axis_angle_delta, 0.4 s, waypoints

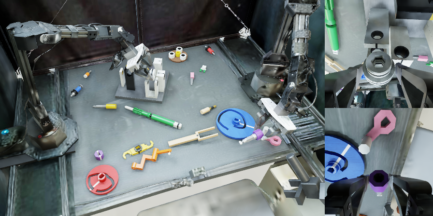R -254 -279 77, -2 30 -95, -100 -6 0, 34. L 113 28 137, -27 -47 -84, 90 -42 -5, 48. Camera -712 228 864, 64 -19 -74, -29 -96 0

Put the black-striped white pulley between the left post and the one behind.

right position: 0.0 0.0 0.0; gripper: 0.0
left position: -0.2 0.1 -0.4; rotation: 0.84 0.40 -0.37 0.3; gripper: 0.3
